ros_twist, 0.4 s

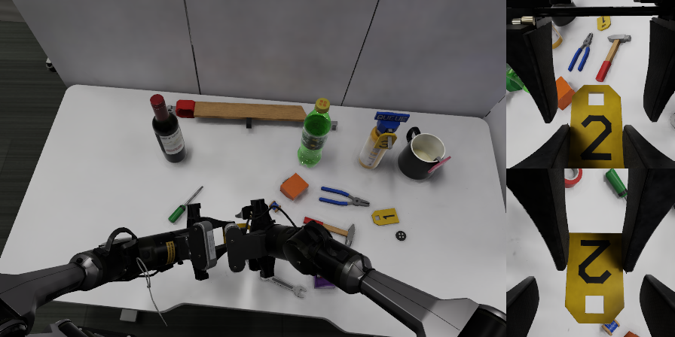R 246 40 156, 28 51 -81, 87 22 44, 70. L 243 73 153, 45 -74 -51, -87 -21 -45, 37. Camera -4 -7 938, 46 5 -89, 12 -99 0

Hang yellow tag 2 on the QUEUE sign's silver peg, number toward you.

right_twist: {linear: {x: 0.000, y: -0.002, z: 0.000}, angular: {x: -0.01, y: -0.01, z: -0.01}}
right_gripper: {position: 0.030}
left_twist: {linear: {x: 0.000, y: 0.000, z: 0.000}, angular: {x: 0.00, y: 0.00, z: 0.00}}
left_gripper: {position: 0.026}
